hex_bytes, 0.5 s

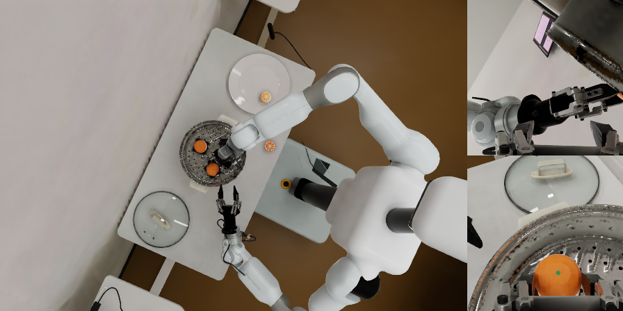R -81 1243 -13, -41 81 -41, -68 2 73, 53. L -15 1172 -87, -6 -14 99, -82 57 3, 68. Camera 1466, 1 100 4, 100 -1 0

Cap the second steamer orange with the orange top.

7988058958067E87D179089A73C8087918146863C5
